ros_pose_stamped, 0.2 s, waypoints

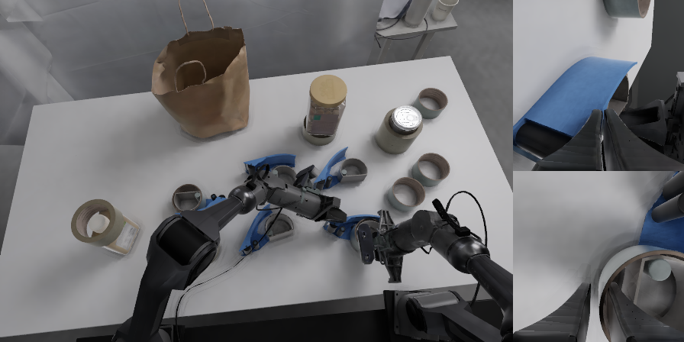R 144 -236 43, 3 26 -97, 99 -11 0, 12. L 234 -174 68, -29 -84 -47, -18 -43 88, 0. Camera 15 14 871, 42 1 -91, -11 -99 -6
right_pose: {position: {x: 0.1444, y: -0.2357, z: 0.0434}, orientation: {x: -0.739, y: -0.660, z: -0.100, w: 0.087}}
right_gripper: {position: 0.0118}
left_pose: {position: {x: 0.2335, y: -0.1743, z: 0.0681}, orientation: {x: 0.842, y: -0.155, z: -0.078, w: 0.511}}
left_gripper: {position: 0.0000}

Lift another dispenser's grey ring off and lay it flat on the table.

right_pose: {position: {x: 0.1434, y: -0.2366, z: 0.0432}, orientation: {x: -0.740, y: -0.660, z: -0.098, w: 0.085}}
right_gripper: {position: 0.0091}
left_pose: {position: {x: 0.2317, y: -0.1703, z: 0.0534}, orientation: {x: 0.850, y: -0.151, z: -0.084, w: 0.497}}
